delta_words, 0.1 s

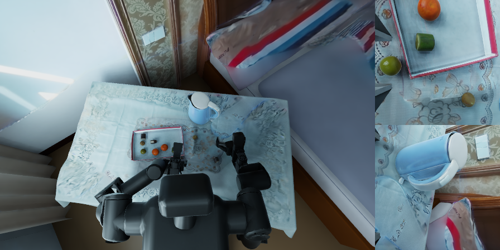R 202 999 304, -14 55 82, 99 1 17, 107. L -63 1152 199, 4 92 39, 99 0 -12, 57. Camera 1219, -1 94 34, 100 1 0

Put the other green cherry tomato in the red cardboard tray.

L right 3 down 2 near 8 tipaway 0
